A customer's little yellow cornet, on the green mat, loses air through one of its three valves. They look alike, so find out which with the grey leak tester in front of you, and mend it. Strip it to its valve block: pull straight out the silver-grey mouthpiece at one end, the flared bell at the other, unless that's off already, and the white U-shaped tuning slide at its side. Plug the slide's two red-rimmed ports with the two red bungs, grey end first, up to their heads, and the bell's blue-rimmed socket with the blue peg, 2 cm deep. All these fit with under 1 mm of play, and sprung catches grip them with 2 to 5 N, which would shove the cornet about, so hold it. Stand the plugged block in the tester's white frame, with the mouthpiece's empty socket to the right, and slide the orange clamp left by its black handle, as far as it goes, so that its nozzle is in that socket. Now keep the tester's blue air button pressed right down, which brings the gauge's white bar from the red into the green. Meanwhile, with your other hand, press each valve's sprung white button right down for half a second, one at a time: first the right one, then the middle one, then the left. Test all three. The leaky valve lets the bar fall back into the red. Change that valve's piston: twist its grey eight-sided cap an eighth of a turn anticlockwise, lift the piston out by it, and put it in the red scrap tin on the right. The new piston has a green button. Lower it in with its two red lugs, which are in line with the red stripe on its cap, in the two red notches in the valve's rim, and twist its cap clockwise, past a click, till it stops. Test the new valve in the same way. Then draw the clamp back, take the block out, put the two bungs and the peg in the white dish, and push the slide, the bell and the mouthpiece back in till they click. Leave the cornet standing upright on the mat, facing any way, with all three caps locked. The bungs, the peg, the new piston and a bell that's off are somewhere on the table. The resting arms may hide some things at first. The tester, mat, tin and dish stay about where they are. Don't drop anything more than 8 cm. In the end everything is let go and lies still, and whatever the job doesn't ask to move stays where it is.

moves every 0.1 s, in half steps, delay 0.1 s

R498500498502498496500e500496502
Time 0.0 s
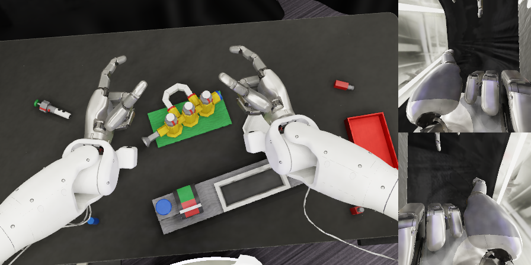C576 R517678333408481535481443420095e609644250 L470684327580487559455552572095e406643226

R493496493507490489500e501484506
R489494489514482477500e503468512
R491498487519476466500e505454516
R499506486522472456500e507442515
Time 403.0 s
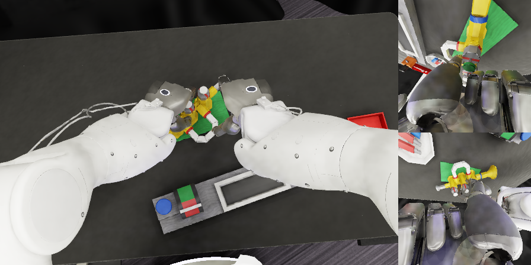C576 R517689314482598503483500402081e566580258 L495716322514599503503497600029e452608257

hold
hold
hold
hold
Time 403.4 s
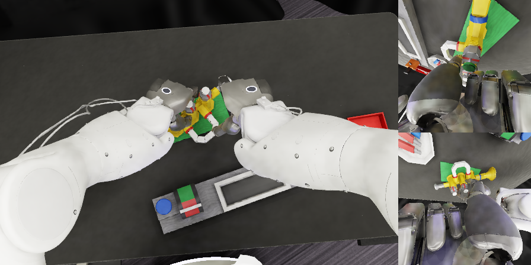C576 R517689314482598503483500402081e566580258 L495716322514599502505497600029e449610257

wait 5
L500502500
hold
L500504500
L500506500
L502504498e482514498
L500504500e478516498
L496506502
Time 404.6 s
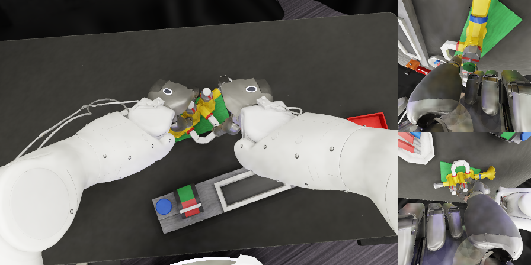C576 R517689314482598503483500402081e566580258 L495717322514599502505497600029e447612257

L500506500
hold
L500500500
hold
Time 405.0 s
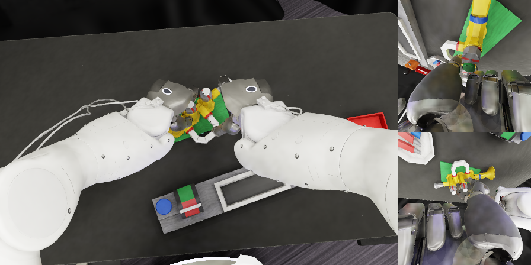C576 R517689314482598503483500402081e566580258 L495717322515599502505497600029e447613257

hold
hold
L500500500500500500519
L500500500500500500519
L500500500500500500516
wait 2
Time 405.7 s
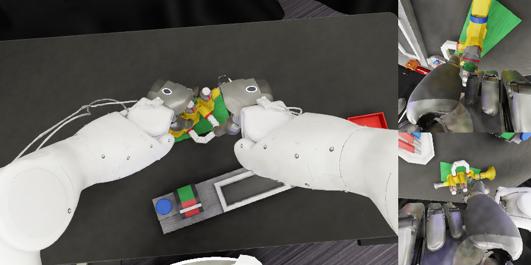C576 R517689314482598503483500402082e566580258 L495717322515599502505497600042e446611257

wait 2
L500470500
L500438500
L498428504
L498430502
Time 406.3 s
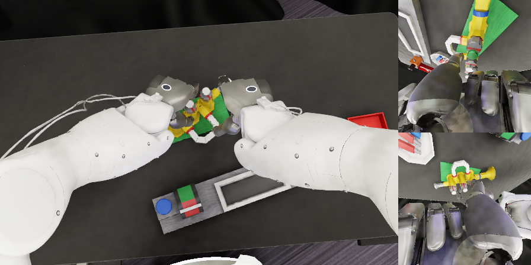C576 R517689314482598503483500402082e566580258 L495707322514599502505497600042e445606256

L498460502
L498490502
hold
hold
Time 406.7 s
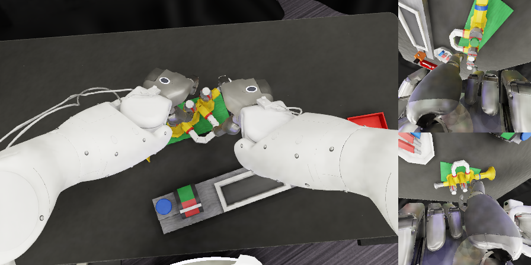C576 R517689314482598503483500402082e567580258 L495702322515599503505497600042e443601255

hold
R506498503e506500499
R521496508502494500500e518498498
R543496512504490498500e536498497
R563496512506488497500e553498495
R578498507506484497500e565498492
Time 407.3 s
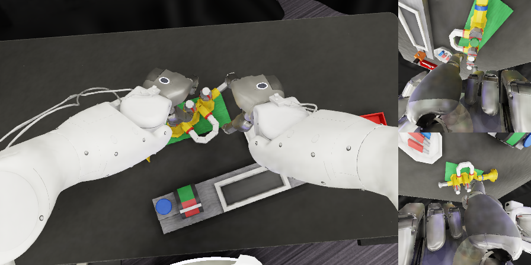C576 R526689316483598505490503401082e574579257 L495702322515599503505497600042e443600255

R586502500504482496500e573502486
R592508486502480498500e580506481
R593516472502476498500e582510477
R586522457500476498500e583514473
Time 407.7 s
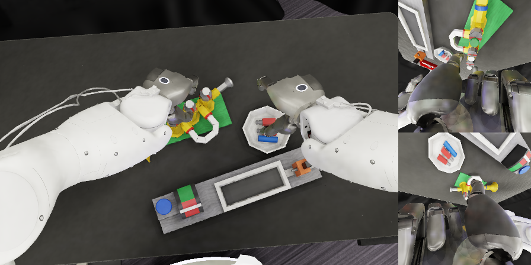C576 R545691313485599505507506400082e590581253 L495702322515599503505497600042e443600255

R577528443496476500500e581518469
R568532436494476501500e575522466
R554532430494478501500e565522468
R542530431494480501500e555522469
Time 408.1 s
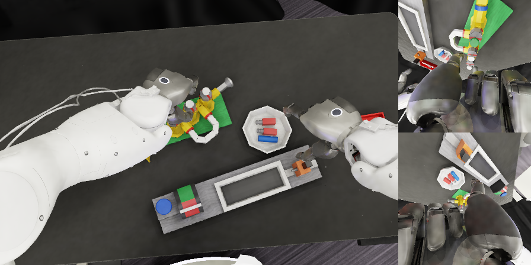C576 R560698299485599498526502403082e606585247 L495702322515599503505497600042e443600255

R529526440494484503500e544520474
R518518453496488504500e532516479
R510510473498492502500e519510488
R503504492e506504497
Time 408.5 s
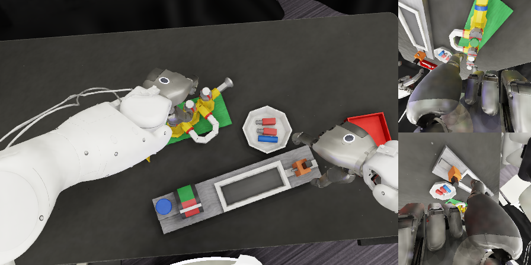C576 R565702288483598493535500406082e613588242 L495702322515599503505497600042e443600255

hold
hold
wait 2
R500500500500500500460
R500500500500500500460
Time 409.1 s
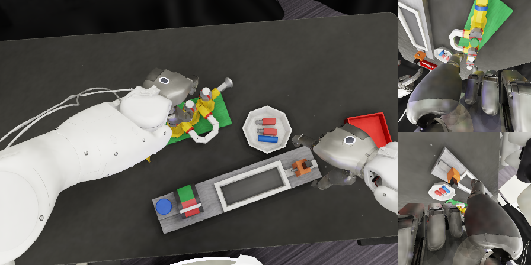C576 R565702288483598493536500407058e614588242 L495702322515599503505497600042e443600255

R500500500500500500473
R500500500500500500489
hold
hold
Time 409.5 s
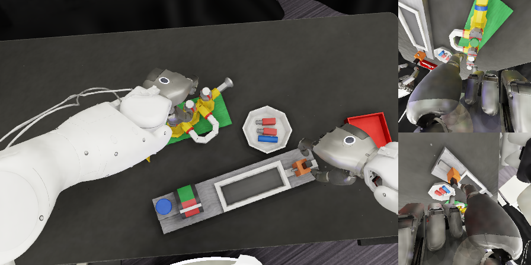C576 R565702288483598493536500407030e614589243 L495702322515599503505497600042e443600255

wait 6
R500518502e497514512
R500556504e493542532
R500562500e493548534
R500530496e497522516
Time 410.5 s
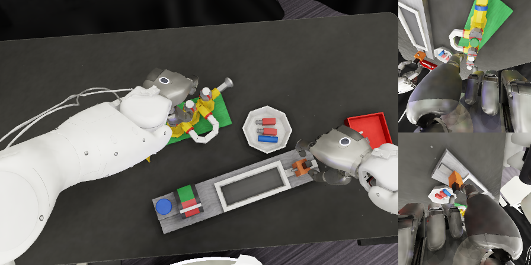C576 R565711289483598493536500407030e613593246 L495702322515599503505497600042e443600255

R500506500
hold
hold
hold
R498498500500500500471
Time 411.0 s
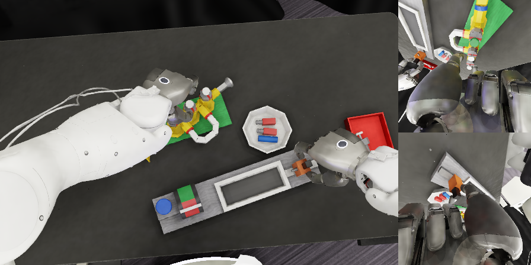C576 R565712289483598493536500407030e613595247 L495702322515599503505497600042e443600255

R498498500500500500471
R500500500500500500491
R500500500500500500491
R500500500500500500491
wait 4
R502500500
R506500503
R508500503
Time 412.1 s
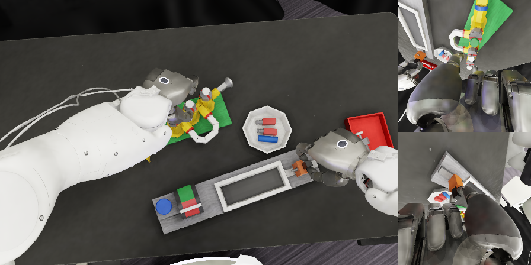C576 R565712289483598493536500407012e613595247 L495702322515599503505497600042e443600255

R508500503
R508500503
R508500503
R508500503
